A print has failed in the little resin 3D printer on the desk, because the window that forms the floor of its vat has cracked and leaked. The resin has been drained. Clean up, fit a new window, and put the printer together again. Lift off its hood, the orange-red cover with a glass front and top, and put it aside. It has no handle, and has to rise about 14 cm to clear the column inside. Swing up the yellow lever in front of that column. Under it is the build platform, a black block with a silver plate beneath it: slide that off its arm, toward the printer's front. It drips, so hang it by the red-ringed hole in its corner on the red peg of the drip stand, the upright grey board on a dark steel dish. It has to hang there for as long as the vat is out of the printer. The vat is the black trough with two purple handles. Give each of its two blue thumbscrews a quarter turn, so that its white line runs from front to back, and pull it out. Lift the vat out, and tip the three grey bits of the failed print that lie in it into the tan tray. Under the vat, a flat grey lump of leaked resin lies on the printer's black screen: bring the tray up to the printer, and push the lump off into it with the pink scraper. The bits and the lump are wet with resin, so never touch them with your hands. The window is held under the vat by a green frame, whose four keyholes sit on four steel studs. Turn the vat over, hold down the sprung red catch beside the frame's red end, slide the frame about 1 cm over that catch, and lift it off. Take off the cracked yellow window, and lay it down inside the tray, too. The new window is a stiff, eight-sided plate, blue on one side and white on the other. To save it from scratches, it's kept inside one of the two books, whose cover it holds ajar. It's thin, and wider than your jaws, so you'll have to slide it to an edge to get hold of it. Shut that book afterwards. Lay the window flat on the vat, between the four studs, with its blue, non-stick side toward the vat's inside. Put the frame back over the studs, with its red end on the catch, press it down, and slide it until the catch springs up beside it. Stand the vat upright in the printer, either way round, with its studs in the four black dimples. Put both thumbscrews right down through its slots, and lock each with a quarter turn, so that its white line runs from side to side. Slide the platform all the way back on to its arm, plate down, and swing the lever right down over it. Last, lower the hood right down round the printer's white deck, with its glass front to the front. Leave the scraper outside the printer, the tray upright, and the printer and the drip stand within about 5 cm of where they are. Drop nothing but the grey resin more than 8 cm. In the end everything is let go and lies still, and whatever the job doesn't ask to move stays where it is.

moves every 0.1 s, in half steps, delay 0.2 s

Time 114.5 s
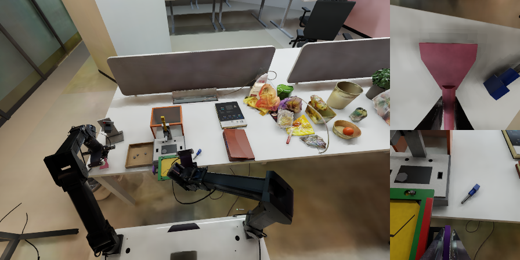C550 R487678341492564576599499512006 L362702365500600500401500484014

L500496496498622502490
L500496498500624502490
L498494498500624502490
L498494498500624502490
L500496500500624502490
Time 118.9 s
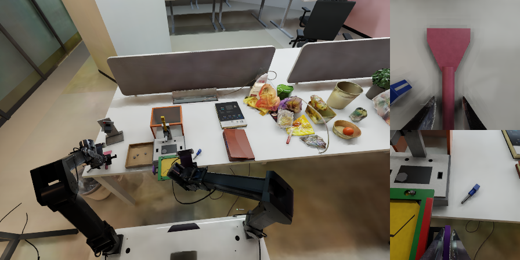C550 R487678341492564576599499512006 L364709361487590542596500529033

L495490510545502515500
L495490508543502513500
L496492506543502513500
L498494504543500513500
L498494502541500513500
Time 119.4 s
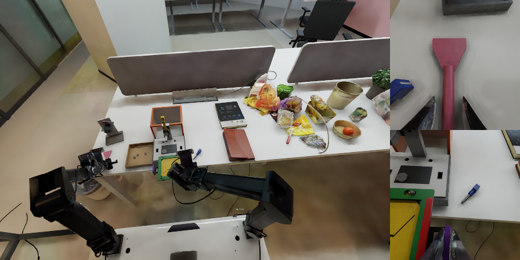C550 R487678341492564576599499512006 L364709361480570569596501527033

L498494500541500513500
L498494500528500508500
L498494500512500503500
L498496500
hold
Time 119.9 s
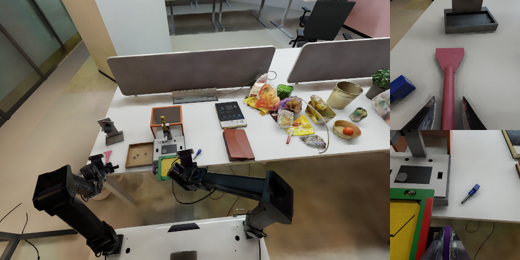C550 R487678341492564576599499512006 L364709361476551583596501527033

hold
hold
L500496502
L500496502
L500496502
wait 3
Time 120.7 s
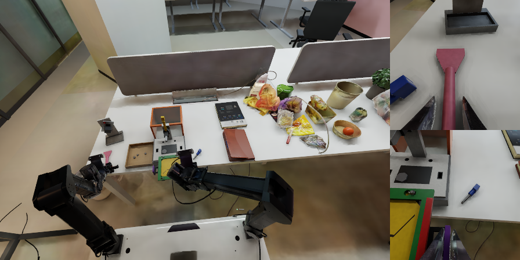C550 R487678341492564576599499512006 L364708361476550583596501527033

hold
L500500500500500500467
L500500500500500500467
L500500500500500500481
L500500500500500500487
L500500500500500500487
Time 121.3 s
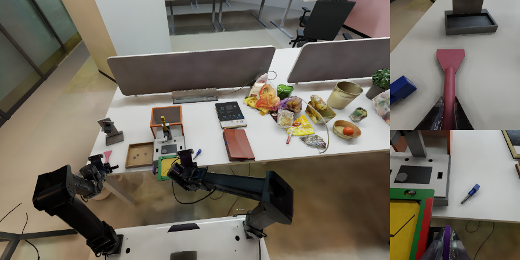C550 R487678341492564576599499512006 L364708361476550583596501527014

L500500500500500500487
L510468503498504502490
L520438503496508504490
L542438507491520507490
L562464506483528509490
L556488502484526507490
L556486502484526507490
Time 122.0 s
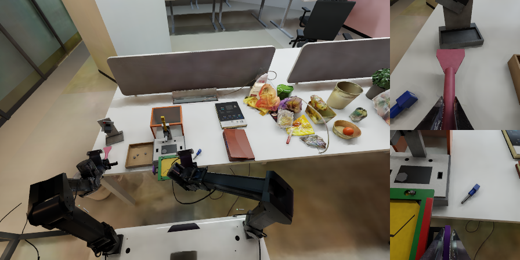C550 R487678341492564576599499512006 L370697362482552584598505518014

L562480504483530511490
L552480505487526509490
L554484504487526509490
L562480504483530511490
L552480503487526509490
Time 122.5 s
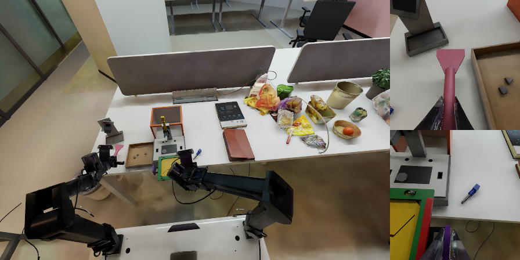C550 R487678341492564576599499512006 L383694363496560580599511497014

L552480501487526509490
L560480502483530511490
L552480503487524509490
L552480501487526511490
L560480500483530513490
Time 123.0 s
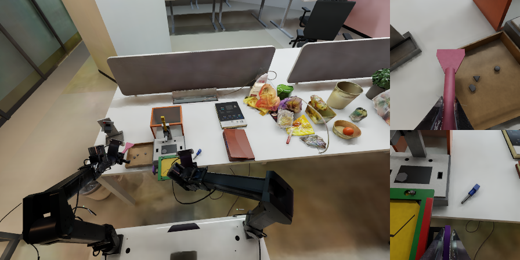C550 R487678341492564576599499512006 L397688365509567573595516473014

L546482501487524509490
L542490499485526509490
L548490499481532513490
L560482502481540515490
L556486498479540513490
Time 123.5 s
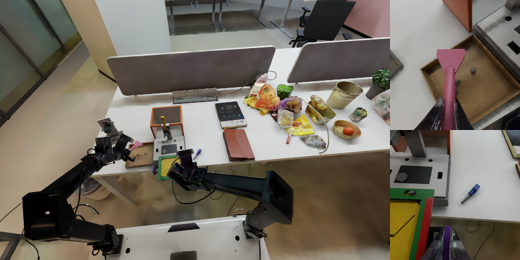C550 R487678341492564576599499512006 L408683367518575563585520452014

L548492495477540513490
L545492493477542513490
L541492493479542513490
L539494491479542513490
L537496490479542513490
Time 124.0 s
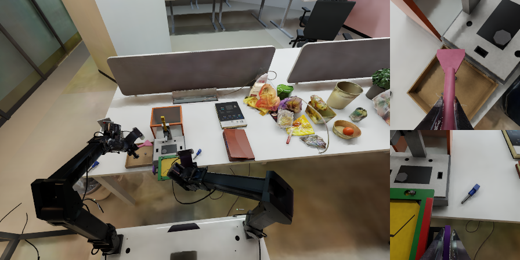C550 R487678341492564576599499512006 L419679369527585545564519426014

L535496490477544513490
L533496490477544513490
L533494488477542513490
L533494486477542513490
L531494484477542515490
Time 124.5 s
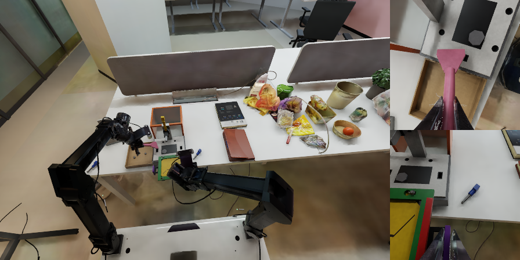C550 R487678341492564576599499512006 L427678371529593523536512407014

L535500484481534513490
L537502484483524509490
L535502488487518507490
L517502487492510505490
L513502487494504504490
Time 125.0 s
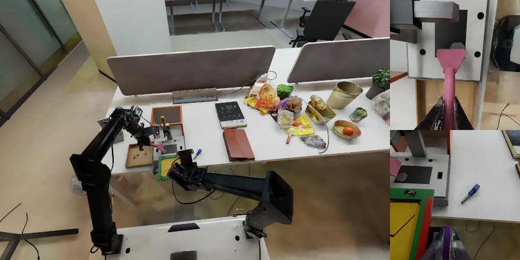C550 R487678341492564576599499512006 L437677371526596507513503401014

L513502491
L514504493
L516504493
L514502495
L514500495
